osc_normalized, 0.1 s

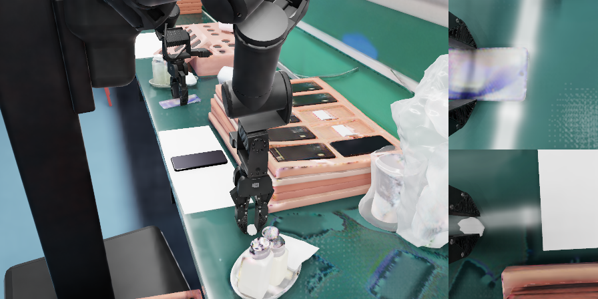R 202 -396 13, 0 0 -100, 98 -19 0, 25. L 267 373 5, 1 0 -100, 9 -100 0, 69. Camera -153 -1071 674, 33 79 -51, 92 -39 0

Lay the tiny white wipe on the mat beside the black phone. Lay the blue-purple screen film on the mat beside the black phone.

[-0.015, 0.005, 0.052, 0.000, 0.000, 0.000, 0.70, -0.015, -0.017, 0.064, -0.002, 0.003, -0.003, -0.05]
